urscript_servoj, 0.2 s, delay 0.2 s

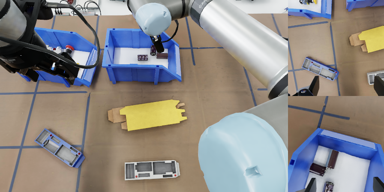R joints 111 -53 65 -102 -109 98, 673 -62 177, 10 -30 -95, -97 -25 -3, 88. L joints -93 -75 -99 -92 88 4, 395 212 370, 7 -3 -100, -13 -99 3, 88. Camera 152 2 771, 44 -1 -90, -2 -100 0
servoj([1.9445, -0.9299, 1.1380, -1.7795, -1.9045, 1.7029]) # right
rq_move(0) # right
servoj([-1.6226, -1.3133, -1.7248, -1.6090, 1.5401, 0.0688]) # left
rq_move(0) # left

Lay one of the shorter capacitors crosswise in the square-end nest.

servoj([2.0251, -0.8040, 1.0576, -1.8332, -1.9655, 2.0321]) # right
